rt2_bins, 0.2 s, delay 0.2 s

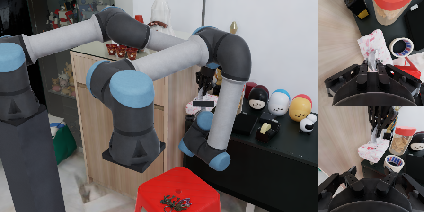R 619 -210 242, 78 41 -47, 46 -89 -1, 85. L 776 -156 303, 4 19 -98, -43 -88 -19, 21. Camera -674 -705 1048, 77 43 -48, 48 -87 0

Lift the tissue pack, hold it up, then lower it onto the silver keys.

0 128 128 128 128 128 128 1 128 128 117 128 128 128 255
